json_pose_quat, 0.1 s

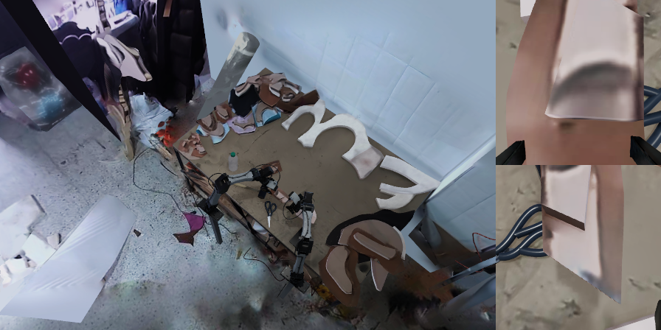R 368 -69 197, 3 67 -75, 100 -3 1, 98. L 375 100 156, 14 -64 -75, -99 -13 -7, 59. Camera -509 -392 2525, 35 29 -89, 64 -77 0
{"right": {"position": [0.368, -0.069, 0.197], "rotation": [0.245, -0.670, -0.651, -0.260], "gripper": 0.098}, "left": {"position": [0.375, 0.100, 0.156], "rotation": [0.204, 0.696, -0.625, 0.287], "gripper": 0.059}}

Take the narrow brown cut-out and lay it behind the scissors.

{"right": {"position": [0.371, -0.039, 0.164], "rotation": [0.245, -0.678, -0.646, -0.252]}, "left": {"position": [0.367, 0.100, 0.152], "rotation": [0.221, 0.699, -0.623, 0.272], "gripper": 0.054}}
